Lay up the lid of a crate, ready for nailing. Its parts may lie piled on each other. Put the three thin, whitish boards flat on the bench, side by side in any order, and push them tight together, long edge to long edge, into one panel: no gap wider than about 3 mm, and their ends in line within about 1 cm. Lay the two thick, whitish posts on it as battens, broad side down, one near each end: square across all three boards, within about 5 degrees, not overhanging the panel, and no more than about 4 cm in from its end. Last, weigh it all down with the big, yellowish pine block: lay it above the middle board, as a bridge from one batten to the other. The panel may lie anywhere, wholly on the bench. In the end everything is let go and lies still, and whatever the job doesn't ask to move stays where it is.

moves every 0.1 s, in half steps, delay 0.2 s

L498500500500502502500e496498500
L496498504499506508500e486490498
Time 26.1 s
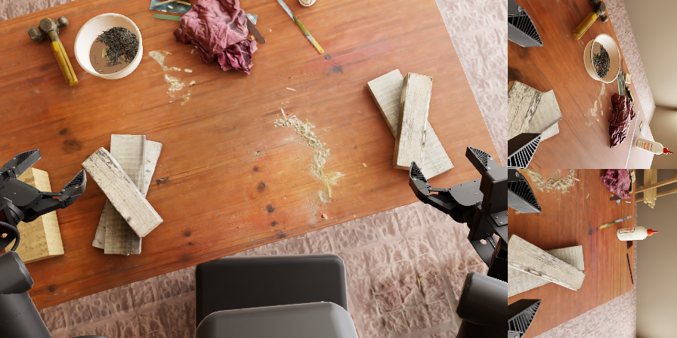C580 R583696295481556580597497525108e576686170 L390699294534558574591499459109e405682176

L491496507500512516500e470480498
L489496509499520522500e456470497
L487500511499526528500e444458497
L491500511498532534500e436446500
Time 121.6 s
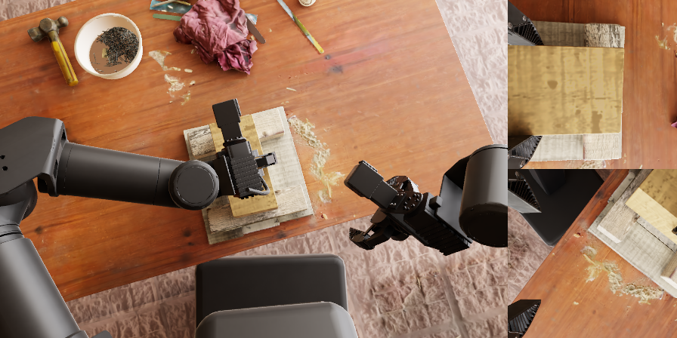C580 R548706265483598513561500579108e622611228 L483718290496598520597499526099e408624267

L498506496
L498504498
hold
hold
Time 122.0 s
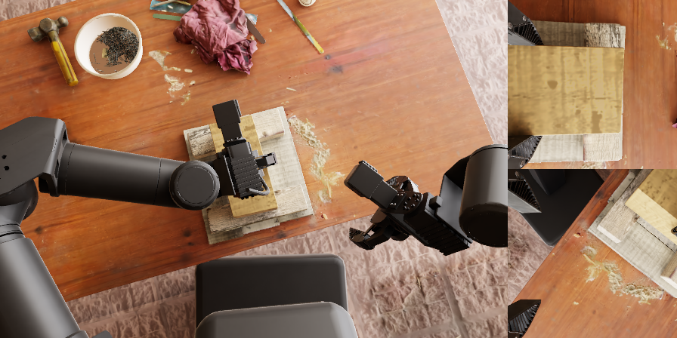C580 R548706265483598513561500579108e622611228 L483719290495598520597499526099e408625267

hold
L500500500500500500514
L500500500500500500510
L500500500500500500509
L498502498500500500505
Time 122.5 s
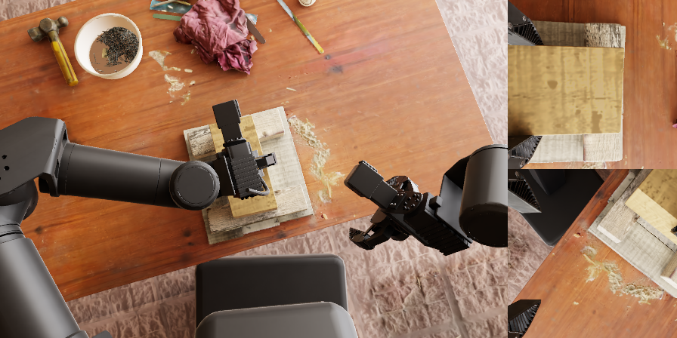C580 R548706265483598513561500579108e622611228 L483719290495598520597499525101e408625267

hold
hold
hold
hold
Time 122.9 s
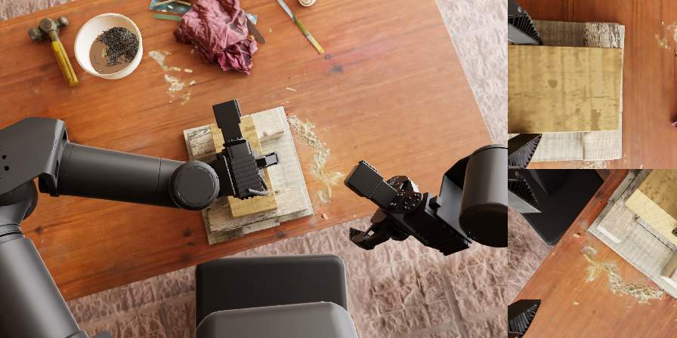C580 R548706265483598513561500579108e622611228 L483719290496598520597499525108e407624266

L501462490
L504422482
L510396487
L510396487
L509418491
L507436495
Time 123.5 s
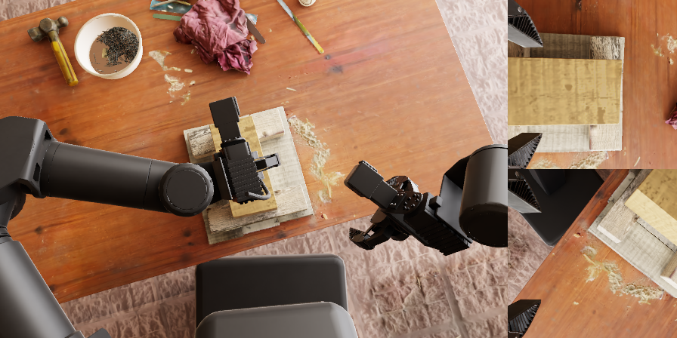C580 R548706265483598513561500579108e622611228 L483707287495598519597500526108e406619266

L502468496
L502486500
hold
hold
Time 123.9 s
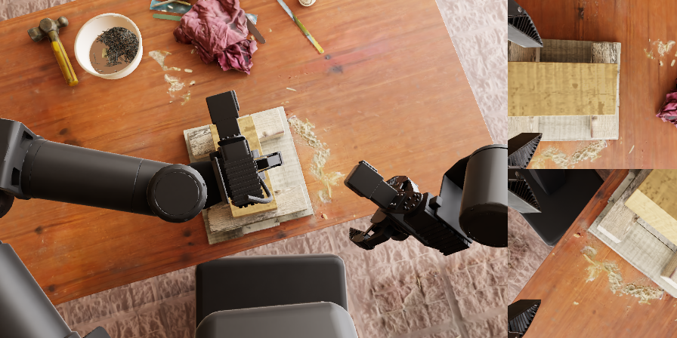C580 R548706265483598513561500579108e622611228 L484695285496598520597499525108e404614265

hold
hold
hold
hold
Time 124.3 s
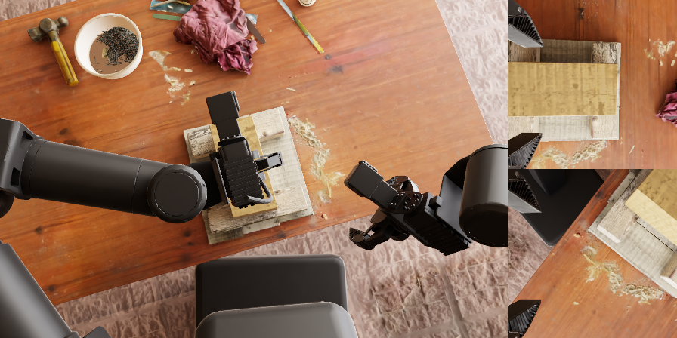C580 R548706265483598513561500579108e622611228 L484694285496598520597499525108e404614265

hold
hold
hold
hold
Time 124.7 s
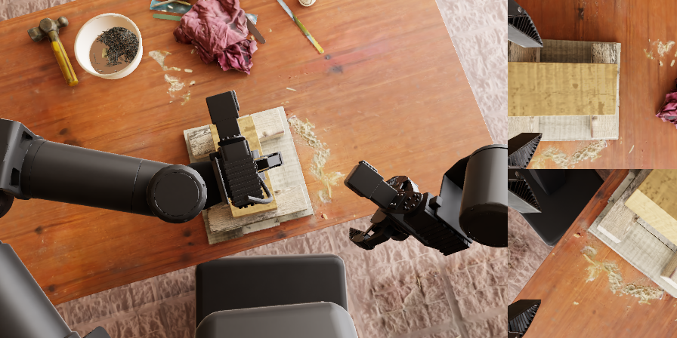C580 R548706265483598513561500579108e622611228 L484694285496598520597499525108e404614265

hold
hold
hold
hold
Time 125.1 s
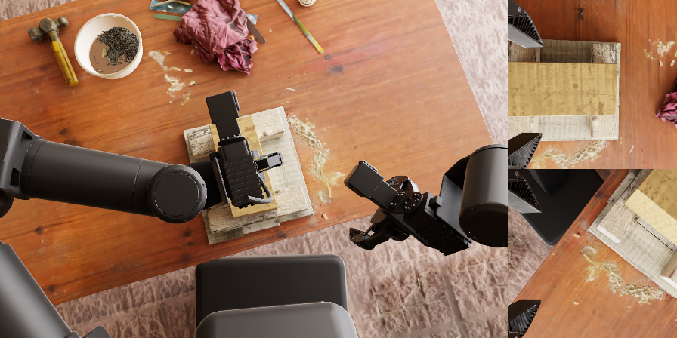C580 R548706265483598513561500579108e622611228 L484694285496598520597499525108e404614265

done
